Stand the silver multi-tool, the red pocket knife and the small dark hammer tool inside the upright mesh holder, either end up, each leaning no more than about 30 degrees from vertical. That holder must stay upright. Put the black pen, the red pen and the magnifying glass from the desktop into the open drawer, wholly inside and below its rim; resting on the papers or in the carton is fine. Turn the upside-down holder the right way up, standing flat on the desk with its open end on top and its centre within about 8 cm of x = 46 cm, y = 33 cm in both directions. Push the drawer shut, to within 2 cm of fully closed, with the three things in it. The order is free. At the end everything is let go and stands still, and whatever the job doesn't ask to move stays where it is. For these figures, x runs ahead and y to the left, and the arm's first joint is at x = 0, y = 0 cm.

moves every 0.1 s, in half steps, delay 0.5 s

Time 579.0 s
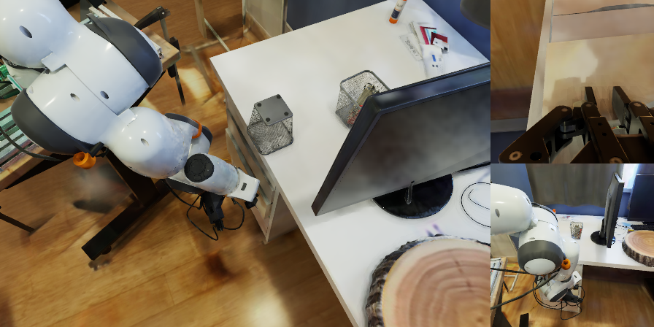C563 R510740349540590519465496593025e446588329

R510504511
R509504513
R509504513
R507504511
R507502511
R505502510
R505502510
R505502510
R505502510
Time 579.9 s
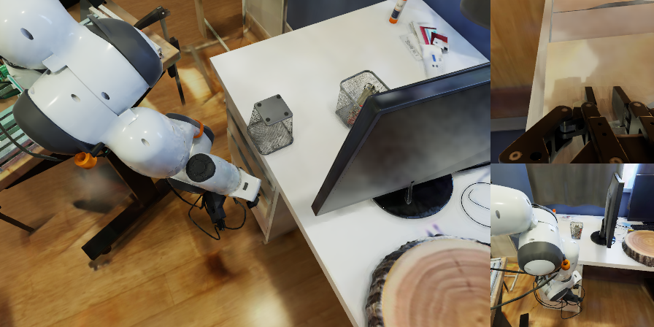C563 R512740349541589519465496594025e446588329

R505502510
R504502509
R502502508
R501500506
hold
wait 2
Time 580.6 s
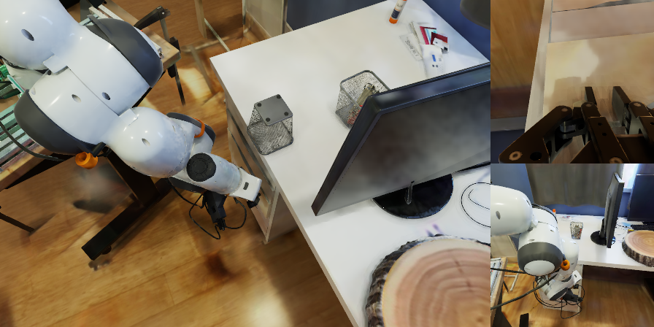C563 R512740349541589519465496594025e446589329

hold
R490490494503506499500
R479480489506512499500
R454456478513524501500
R429434467520534506500
R419420468527536517500
R418408472532532527500
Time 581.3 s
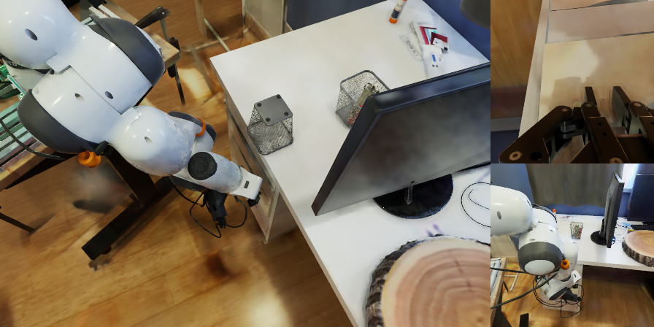C563 R512740351541589519465496594025e446589329

R434406489535526538500
R446406504538518548500
R454408513537514554500
R455410514536512556500
R451414514536512556500
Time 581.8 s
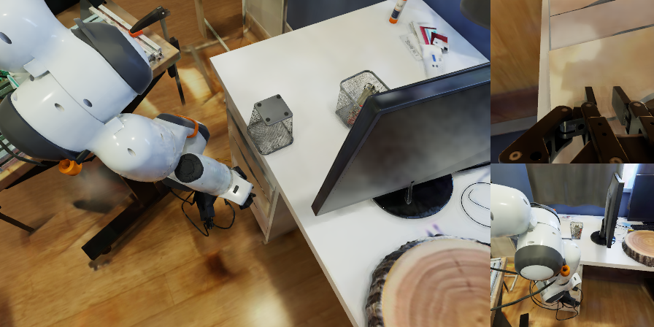C563 R507735347544588519479489597025e442585324

R449418513534512555500
R447420509534512555500
R447424505534512555500
R450426497534514552500
R454430490533516549500
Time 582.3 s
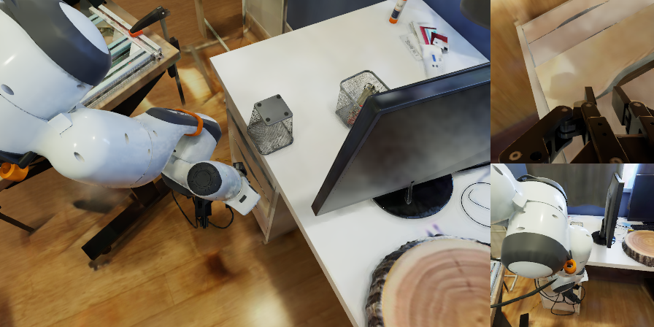C563 R504722347524591535495465594025e436569315

R455432486533520545500
R454434483534522543500
R453434480537526540500
R453436477538528538500
R452436475538532533500e456500477
